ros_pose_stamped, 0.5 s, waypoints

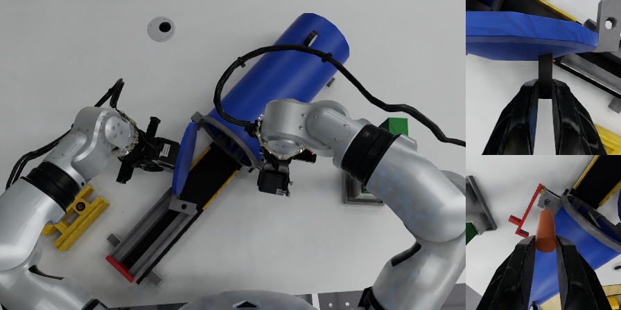R 277 -61 187, 5 -1 -100, 23 97 1, 17. L 279 131 121, -12 -32 -94, -96 27 3, 10. Camera 123 12 839, 23 -1 -97, -4 -100 0
right_pose: {position: {x: 0.2772, y: -0.0605, z: 0.1872}, orientation: {x: 0.114, y: 0.993, z: 0.000, w: 0.027}}
right_gripper: {position: 0.0165}
left_pose: {position: {x: 0.2792, y: 0.1310, z: 0.1214}, orientation: {x: 0.599, y: -0.782, z: 0.093, w: 0.148}}
left_gripper: {position: 0.0100}

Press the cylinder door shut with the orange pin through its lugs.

right_pose: {position: {x: 0.2773, y: -0.0605, z: 0.1874}, orientation: {x: 0.115, y: 0.993, z: 0.001, w: 0.027}}
right_gripper: {position: 0.0015}
left_pose: {position: {x: 0.2623, y: 0.0959, z: 0.1199}, orientation: {x: 0.716, y: -0.646, z: 0.186, w: 0.188}}
left_gripper: {position: 0.0037}
